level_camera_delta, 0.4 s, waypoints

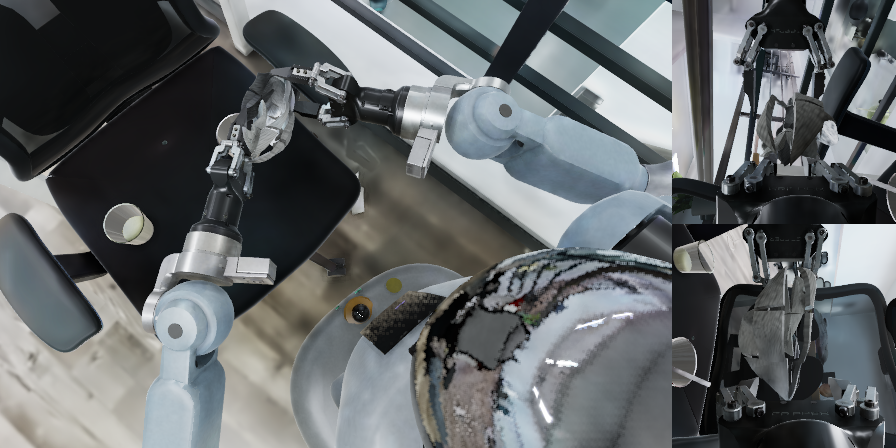R -81 642 344, -96 14 26, -11 -99 12, 77. L -132 650 299, 16 12 98, 11 98 -14, 28. Camera 1385, 0 98 21, 100 0 0

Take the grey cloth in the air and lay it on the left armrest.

R512500503499500499508 L500500500500500500494
